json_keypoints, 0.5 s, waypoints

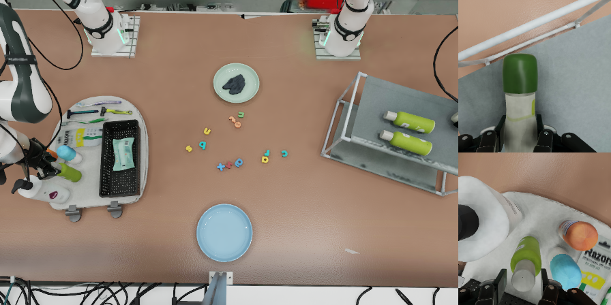R 634 -548 170, 0 0 -100, -87 -49 0, 45. L 481 795 215, -1 0 -100, 73 -68 0, 38. Camera 882 21 1035, -33 0 -95, 0 100 1
{"right": {"points": [634.2, -547.5, 289.6, 662.2, -531.7, 169.4, 605.2, -563.7, 169.7]}, "left": {"points": [482.0, 795.5, 335.4, 502.4, 775.7, 215.3, 460.0, 815.1, 215.5]}}

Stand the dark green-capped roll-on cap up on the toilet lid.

{"right": {"points": [627.3, -522.3, 337.8, 655.3, -506.2, 217.7, 598.3, -538.5, 217.9]}, "left": {"points": [475.3, 740.4, 393.5, 486.1, 737.1, 273.6, 473.6, 753.1, 273.7]}}
